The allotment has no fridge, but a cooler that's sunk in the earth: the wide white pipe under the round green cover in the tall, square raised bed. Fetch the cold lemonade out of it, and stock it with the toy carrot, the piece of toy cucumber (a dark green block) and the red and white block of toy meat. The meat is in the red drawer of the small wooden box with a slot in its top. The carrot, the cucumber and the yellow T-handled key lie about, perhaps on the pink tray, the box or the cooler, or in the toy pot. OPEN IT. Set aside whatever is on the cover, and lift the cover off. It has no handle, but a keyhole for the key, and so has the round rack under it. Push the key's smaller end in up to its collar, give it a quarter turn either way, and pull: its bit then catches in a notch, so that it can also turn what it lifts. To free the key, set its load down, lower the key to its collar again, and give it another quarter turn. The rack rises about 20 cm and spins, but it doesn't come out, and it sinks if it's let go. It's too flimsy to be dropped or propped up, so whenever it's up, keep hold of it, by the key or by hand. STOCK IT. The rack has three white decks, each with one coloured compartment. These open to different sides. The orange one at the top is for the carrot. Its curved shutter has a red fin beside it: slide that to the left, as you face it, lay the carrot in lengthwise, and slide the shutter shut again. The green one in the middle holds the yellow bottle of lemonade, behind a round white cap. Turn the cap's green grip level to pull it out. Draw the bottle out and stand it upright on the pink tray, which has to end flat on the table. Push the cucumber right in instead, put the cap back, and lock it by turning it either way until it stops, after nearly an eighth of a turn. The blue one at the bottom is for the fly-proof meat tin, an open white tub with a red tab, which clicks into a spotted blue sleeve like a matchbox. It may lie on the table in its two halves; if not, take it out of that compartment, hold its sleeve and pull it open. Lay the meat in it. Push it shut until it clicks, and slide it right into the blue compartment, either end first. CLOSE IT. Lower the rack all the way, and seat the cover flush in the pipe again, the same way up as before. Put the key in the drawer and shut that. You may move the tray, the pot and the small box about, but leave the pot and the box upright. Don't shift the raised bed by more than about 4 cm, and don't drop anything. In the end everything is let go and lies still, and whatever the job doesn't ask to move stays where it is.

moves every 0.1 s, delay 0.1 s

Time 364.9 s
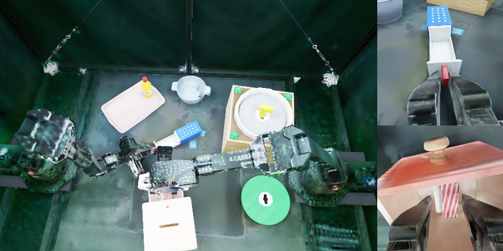C566 R483720290498600501600502499041 L470726329584535542545500411008

R500501501500500498496
R500500501500499499500
R500499501500497499500
R500497501500496500500
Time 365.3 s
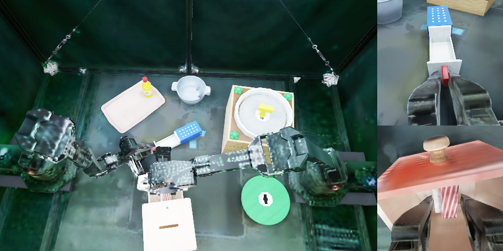C566 R483720290500600501600500500038 L470726329584535542545500411008

R501497501500495499500
R500500500500500500500
R500500500500500500500
hold
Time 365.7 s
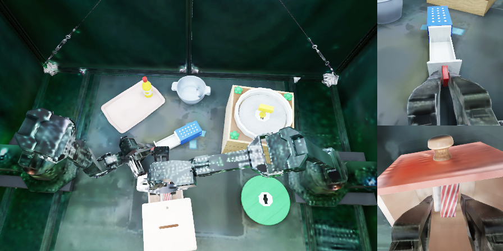C566 R483719290500600501600500504038 L470726329584535542545500411008

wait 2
R502500501500499499500
R503498503500498499500
R503499501
R502498502500498500500
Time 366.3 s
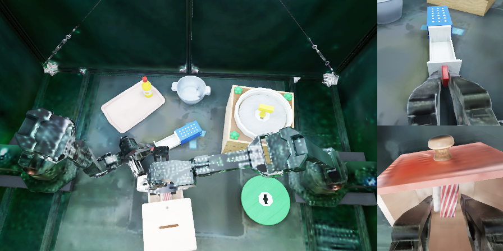C566 R483719290500600501600500506038 L470726329584535542545500411008

R501498502
R501498501
R502498502
R502498502
